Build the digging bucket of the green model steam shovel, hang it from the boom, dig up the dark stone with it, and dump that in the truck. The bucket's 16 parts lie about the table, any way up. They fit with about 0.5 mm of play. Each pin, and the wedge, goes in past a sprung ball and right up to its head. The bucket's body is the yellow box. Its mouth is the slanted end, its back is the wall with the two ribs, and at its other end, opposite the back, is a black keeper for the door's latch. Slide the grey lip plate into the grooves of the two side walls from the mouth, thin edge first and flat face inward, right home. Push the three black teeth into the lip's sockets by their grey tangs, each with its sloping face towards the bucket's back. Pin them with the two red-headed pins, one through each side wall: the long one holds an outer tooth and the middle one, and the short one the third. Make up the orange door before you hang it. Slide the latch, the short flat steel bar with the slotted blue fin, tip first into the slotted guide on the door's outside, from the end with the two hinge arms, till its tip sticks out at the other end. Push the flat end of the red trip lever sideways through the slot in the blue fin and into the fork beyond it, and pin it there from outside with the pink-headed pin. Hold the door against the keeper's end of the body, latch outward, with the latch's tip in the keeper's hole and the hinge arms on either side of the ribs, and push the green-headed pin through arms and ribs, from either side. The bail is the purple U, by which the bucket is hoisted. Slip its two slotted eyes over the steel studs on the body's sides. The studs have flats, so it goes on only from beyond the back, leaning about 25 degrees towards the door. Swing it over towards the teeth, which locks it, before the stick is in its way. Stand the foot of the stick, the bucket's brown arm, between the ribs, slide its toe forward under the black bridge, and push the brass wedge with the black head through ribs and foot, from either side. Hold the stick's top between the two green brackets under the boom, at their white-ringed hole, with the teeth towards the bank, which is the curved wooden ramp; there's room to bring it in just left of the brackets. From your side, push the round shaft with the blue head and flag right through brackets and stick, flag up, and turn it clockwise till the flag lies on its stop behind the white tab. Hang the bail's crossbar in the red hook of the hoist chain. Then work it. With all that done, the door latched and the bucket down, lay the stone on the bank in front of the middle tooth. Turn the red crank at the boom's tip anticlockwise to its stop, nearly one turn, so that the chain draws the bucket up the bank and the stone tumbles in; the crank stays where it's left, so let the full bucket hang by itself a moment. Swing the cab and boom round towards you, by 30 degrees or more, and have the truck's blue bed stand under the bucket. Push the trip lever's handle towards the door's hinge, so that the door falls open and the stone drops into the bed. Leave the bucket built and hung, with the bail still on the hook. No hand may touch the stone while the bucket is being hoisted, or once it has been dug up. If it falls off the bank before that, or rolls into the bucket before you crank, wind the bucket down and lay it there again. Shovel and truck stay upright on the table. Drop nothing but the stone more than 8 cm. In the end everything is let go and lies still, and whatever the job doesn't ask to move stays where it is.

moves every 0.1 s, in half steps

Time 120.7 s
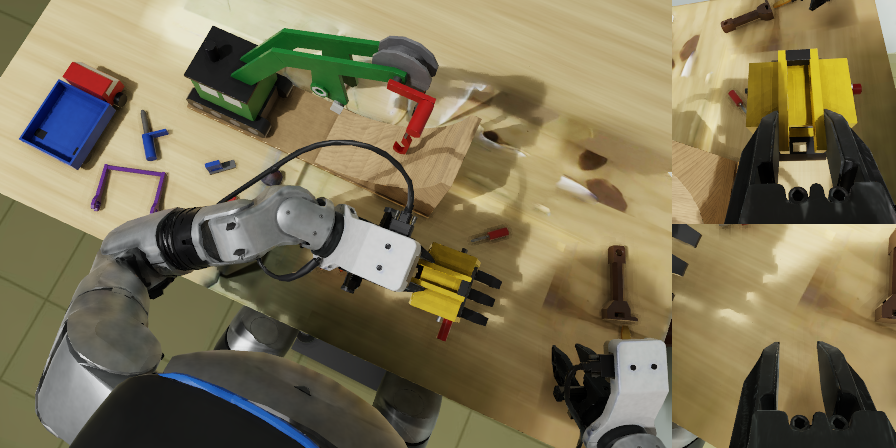C577 R568665250493575566600503506025e555608184 L525647271583550474465511407028e448637274

R502506510488474488500 L432490524497494503490
R501508508488474488500 L434488530497494503490
R502510510488472488500 L434486534497494503490
R504508509488476488500 L439488534497492503490
R505510507488476488500 L439486534495492504490
